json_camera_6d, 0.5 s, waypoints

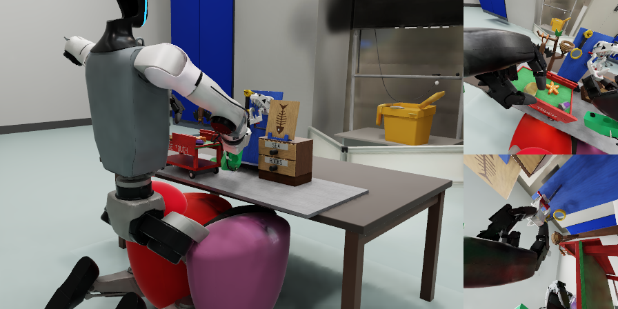R 32 -94 1326, 62 -25 75, -79 -15 60, 25, tips 4 70 132, 2 104 125, -42 41 60. L -181 -97 1339, 39 91 -16, -82 27 -51, 19, tips 5 -72 128, 2 -99 124, -42 -40 59. Camera 352, 0 -98 -20
{"right": {"position": [0.032, -0.094, 1.326], "rotation": [0.037, 0.956, 0.291, -0.785, -0.152, 0.600], "gripper": 0.025, "thumb": [0.004, 0.070, 0.132], "index": [0.002, 0.104, 0.125], "middle": [-0.042, 0.041, 0.060]}, "left": {"position": [-0.181, -0.097, 1.339], "rotation": [0.421, -0.330, -0.845, -0.817, 0.267, -0.511], "gripper": 0.019, "thumb": [0.005, -0.072, 0.128], "index": [0.002, -0.099, 0.124], "middle": [-0.042, -0.040, 0.059]}}

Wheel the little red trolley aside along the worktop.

{"right": {"position": [0.027, -0.091, 1.321], "rotation": [0.043, 0.960, 0.277, -0.791, -0.137, 0.596], "gripper": 0.000, "thumb": [0.004, 0.070, 0.132], "index": [0.002, 0.104, 0.125], "middle": [-0.042, 0.041, 0.060]}, "left": {"position": [-0.181, -0.097, 1.339], "rotation": [0.419, -0.331, -0.846, -0.818, 0.267, -0.510], "gripper": 0.025, "thumb": [0.005, -0.072, 0.128], "index": [0.002, -0.099, 0.124], "middle": [-0.042, -0.040, 0.059]}}
